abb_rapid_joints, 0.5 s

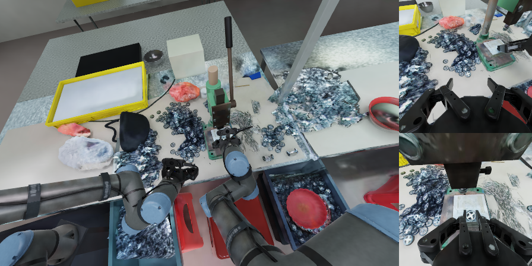R joints -47 -124 -115 11 75 15, 637 -159 71, 65 25 -72, 36 -93 0, 27. L joints -138 -118 -109 -15 123 -46, 449 -8 117, 67 6 -74, 9 -100 0, 88. Camera 265 -210 822, 44 21 -87, 24 -96 -12
T_ROB_R: MoveAbsJ [-47.1,-123.5,-115.4,10.9,75.3,15.2], vmax, fine, tool0;
T_ROB_R: g_MoveTo 26.5;
T_ROB_L: MoveAbsJ [-138.0,-117.9,-109.1,-14.6,122.7,-45.6], vmax, fine, tool0;
T_ROB_L: g_MoveTo 87.5;

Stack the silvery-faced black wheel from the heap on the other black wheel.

T_ROB_R: MoveAbsJ [-47.2,-124.4,-114.6,11.1,75.4,15.1], vmax, fine, tool0;
T_ROB_R: g_MoveTo 66.6;
